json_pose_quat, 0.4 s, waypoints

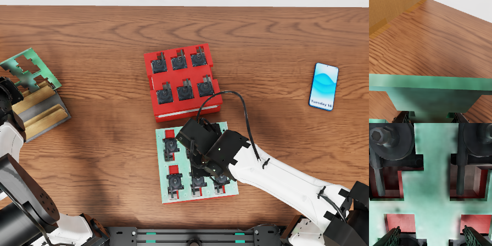R 188 -31 98, 11 6 -99, 11 -99 -5, 47. L 392 524 168, 73 48 -49, 54 -84 -1, 27. Camera 31 31 903, 32 0 -95, -1 -100 0
{"right": {"position": [0.188, -0.031, 0.098], "rotation": [0.028, -0.997, -0.054, -0.057], "gripper": 0.047}, "left": {"position": [0.392, 0.524, 0.168], "rotation": [0.147, -0.830, -0.243, -0.481], "gripper": 0.027}}

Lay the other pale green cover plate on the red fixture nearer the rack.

{"right": {"position": [0.201, -0.035, 0.104], "rotation": [0.036, -0.995, -0.053, -0.071], "gripper": 0.000}, "left": {"position": [0.393, 0.524, 0.220], "rotation": [0.151, -0.818, -0.237, -0.502], "gripper": 0.000}}
